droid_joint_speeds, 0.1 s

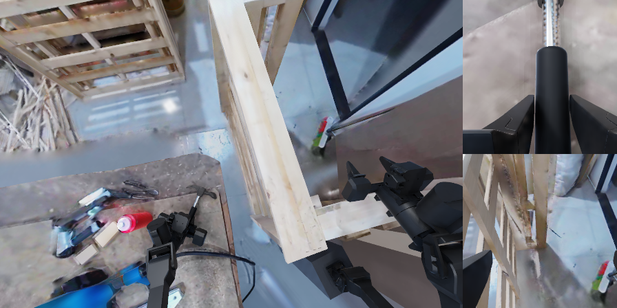R joints -16 71 83 -45 0 1, 346 -379 348, 81 -23 -54, -29 -96 -1, 86. L joints -9 112 64 -14 21 31, 422 153 21, 38 -42 -83, -71 -70 3, 21. Camera 400 -22 856, 22 -10 -97, -42 -91 0

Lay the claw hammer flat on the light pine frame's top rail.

[0.00, 0.00, 0.00, 0.00, 0.00, 0.00, 0.00, 0.03, -0.15, -0.18, 0.27, 0.07, -0.09, 1.00]
